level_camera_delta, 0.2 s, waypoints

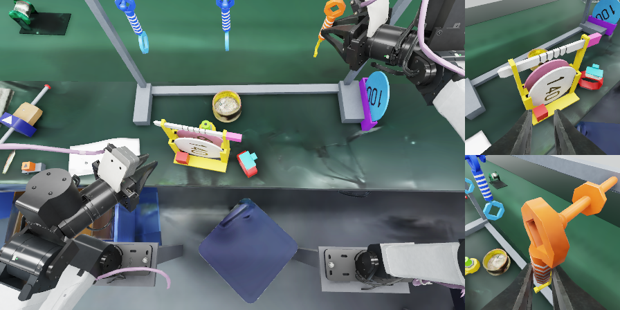R 188 428 393, -67 39 63, 69 0 72, 16. L -185 527 151, 57 43 70, 77 1 -64, 20. Camera 715, -1 95 30, 100 2 0

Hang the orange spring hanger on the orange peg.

R500499504500500500484 L500500500500500500500
